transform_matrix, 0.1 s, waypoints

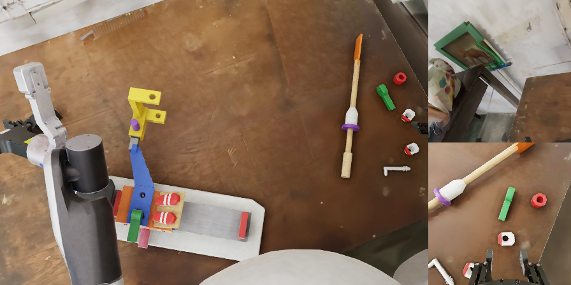R 245 -552 56, 47 17 -86, 33 -94 -1, 41. L 573 270 157, 69 61 -40, 31 -74 -60, 65. Camera 154 5 979, 25 -12 -96, -44 -90 0
right matrix: 0.816 0.334 0.472 0.245 0.286 -0.943 0.172 -0.552 0.503 -0.006 -0.864 0.056; gripper: 0.041
left matrix: 0.656 0.311 0.687 0.573 -0.285 -0.741 0.608 0.270 0.698 -0.595 -0.397 0.157; gripper: 0.065

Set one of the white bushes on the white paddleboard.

right matrix: 0.821 0.329 0.467 0.245 0.283 -0.944 0.168 -0.552 0.496 -0.006 -0.868 0.056; gripper: 0.042
left matrix: 0.655 0.314 0.687 0.574 -0.217 -0.793 0.570 0.262 0.723 -0.522 -0.451 0.149
